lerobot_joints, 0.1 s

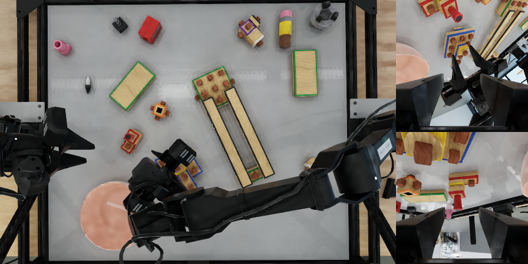R joints 17 138 119 -41 36 50, -68 118 104, 45 54 -71, -75 66 4, 44. L joints -10 38 36 -42 0 44, -40 231 194, -13 -73 -68, 63 -59 51, 45. Camera -5 -6 716, 1 1 -100, -1 -100 -1
{"right_j1.pos": 17.4, "right_j2.pos": 138.1, "right_j3.pos": 119.1, "right_j4.pos": -41.1, "right_j5.pos": 36.3, "right_j6.pos": 49.7, "right_grip.pos": 55, "left_j1.pos": -9.5, "left_j2.pos": 37.6, "left_j3.pos": 36.0, "left_j4.pos": -42.0, "left_j5.pos": -0.1, "left_j6.pos": 43.6, "left_grip.pos": 56}

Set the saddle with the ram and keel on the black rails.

{"right_j1.pos": 18.6, "right_j2.pos": 138.2, "right_j3.pos": 120.7, "right_j4.pos": -45.8, "right_j5.pos": 37.5, "right_j6.pos": 53.3, "right_grip.pos": 57, "left_j1.pos": -9.5, "left_j2.pos": 37.6, "left_j3.pos": 36.0, "left_j4.pos": -42.0, "left_j5.pos": -0.1, "left_j6.pos": 43.6, "left_grip.pos": 57}
